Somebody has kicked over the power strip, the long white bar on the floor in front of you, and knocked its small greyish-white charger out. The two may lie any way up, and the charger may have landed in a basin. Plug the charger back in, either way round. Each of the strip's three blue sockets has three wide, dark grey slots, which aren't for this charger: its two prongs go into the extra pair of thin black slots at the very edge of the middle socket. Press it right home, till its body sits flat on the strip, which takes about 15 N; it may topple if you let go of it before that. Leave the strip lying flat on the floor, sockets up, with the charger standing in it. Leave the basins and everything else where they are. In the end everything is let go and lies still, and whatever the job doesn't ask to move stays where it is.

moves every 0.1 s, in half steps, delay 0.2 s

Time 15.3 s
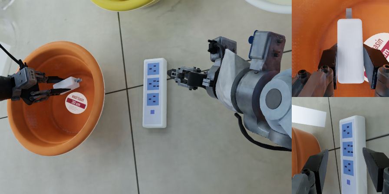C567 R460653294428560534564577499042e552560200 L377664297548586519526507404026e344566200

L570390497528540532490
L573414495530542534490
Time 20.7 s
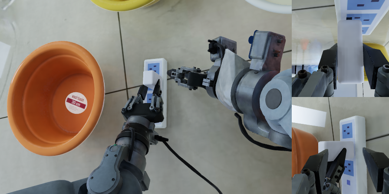C567 R460653294428560534564577499042e552560200 L442665294503558582400500504026e366575208

L494516494
L493516491496500504490
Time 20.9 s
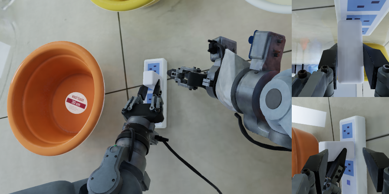C567 R460653294428560534564577499042e552560200 L442666294504558582400500504026e366575208

L494512494
L493516491
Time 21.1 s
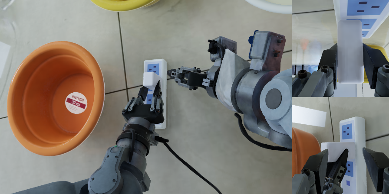C567 R460653294428560534564577499042e552560200 L442666294503558582400500504026e366575208

L491516489
L491518489
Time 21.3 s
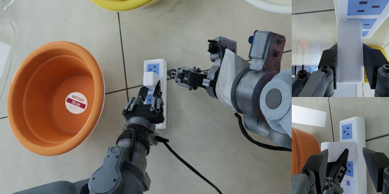C567 R460653294428560534564577499042e552560200 L442666294503558581400500504026e366575208

L489520487
L489520487494500504490
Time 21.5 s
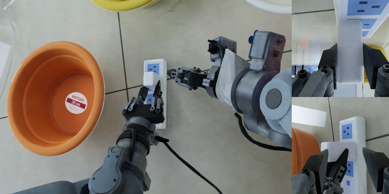C567 R460653294428560534564577499042e552560200 L442666294503558582400500504026e366575208

L489520487494500504490
L489520487494500504490
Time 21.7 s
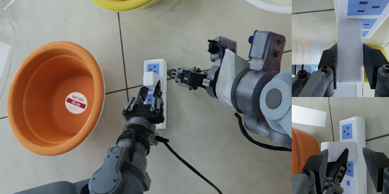C567 R460653294428560534564577499042e552560200 L442666294503558582400500504026e366575208

L489520487496500504490
L489520487496500504490
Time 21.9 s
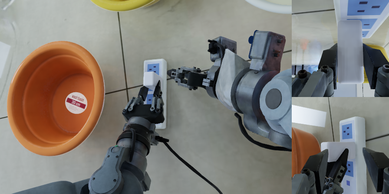C567 R460653294428560534564577499042e552560200 L442666294503558582400500504026e367575208

L489520487494500504490
L489520487494500504490
L489520487496500504490
L489520487496500504490
L493512491496500502530
L496504496498500502530
L497482482502500500526
L500458468502500500509
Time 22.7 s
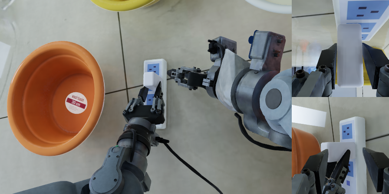C567 R460653294428560534564577499042e552560200 L441668292502559580400499504046e366575207

L502450446
L506440442
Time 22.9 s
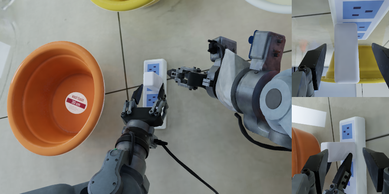C567 R460653294428560534564577499042e552560200 L440665289502559581400498503055e364575206

L508446446
L507454454
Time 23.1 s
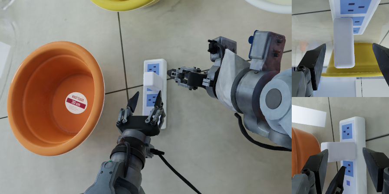C567 R460653294428560534564577499042e552560200 L440660284501559581400498503055e361574204

L504472476
L502488494
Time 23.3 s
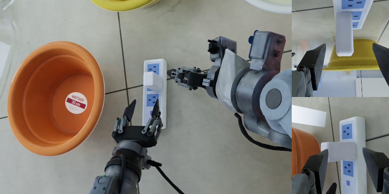C567 R460653294428560534564577499042e552560200 L440655279502559581400499503055e359574202

L500494504
L500496504
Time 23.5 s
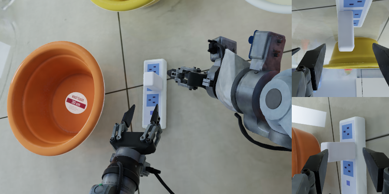C567 R460653294428560534564577499042e552560200 L441654278503559581400499504055e358574202

L500496504
L498496504
L498496504
L500496504
L500496502
hold
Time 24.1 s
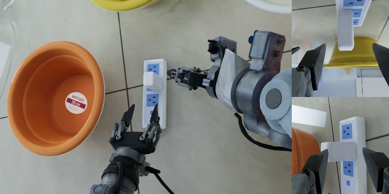C567 R460653294428560534564577499042e552560200 L441654278502559581400499504055e358573202

hold
hold
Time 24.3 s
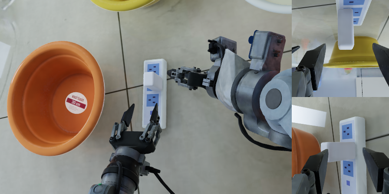C567 R460653294428560534564577499042e552560200 L441654278503559581400499504055e358573202

hold
hold
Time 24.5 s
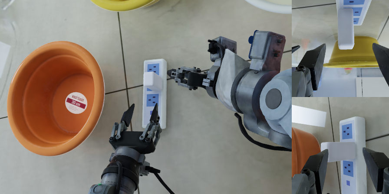C567 R460653294428560534564577499042e552560200 L441654278502559581400499504055e358573202

hold
hold
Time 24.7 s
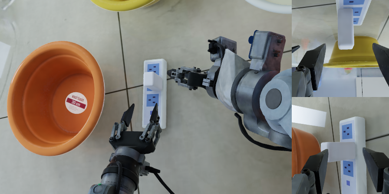C567 R460653294428560534564577499042e552560200 L441654278502559581400499504055e358573202

hold
hold
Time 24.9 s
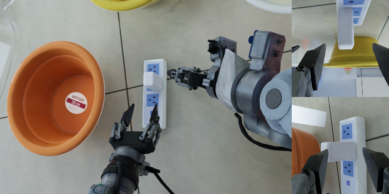C567 R460653294428560534564577499042e552560200 L441654278502559581400499504055e358573202

hold
hold
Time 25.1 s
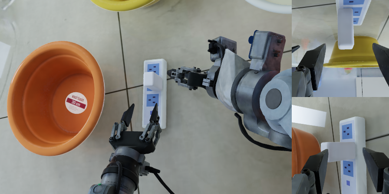C567 R460653294428560534564577499042e552560200 L441654278502559581400499504055e358573202

hold
hold
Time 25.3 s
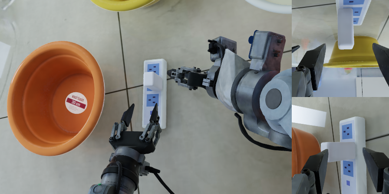C567 R460653294428560534564577499042e552560200 L441654278502559581400499504055e358573202

hold
hold
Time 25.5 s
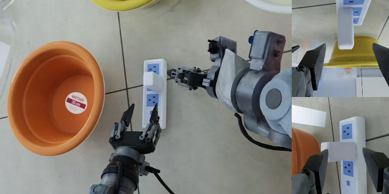C567 R460653294428560534564577499042e552560200 L441654278502559581400499504055e358573202

done
